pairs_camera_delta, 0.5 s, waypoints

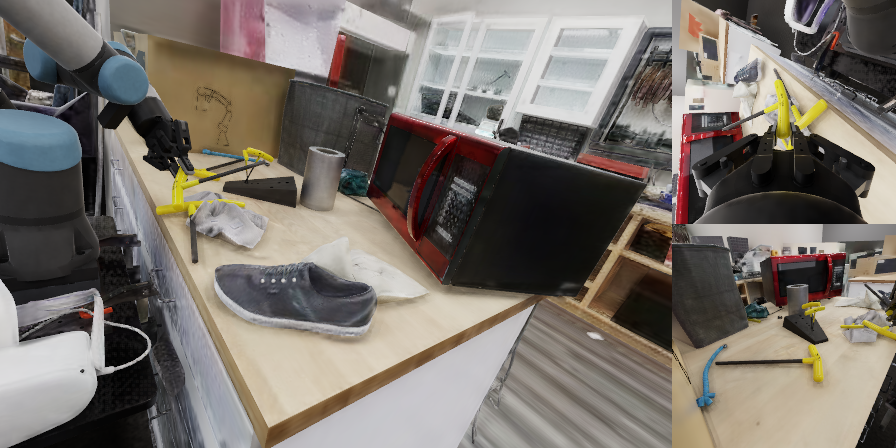R -318 -111 671, 54 84 -7, -76 52 39, 19. Camera 307, 22 -90 -37

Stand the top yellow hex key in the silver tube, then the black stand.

position x=+63 y=-129 z=-34 rotation rx=+20.0 ry=+12.9 rz=+22.7 grip=-18
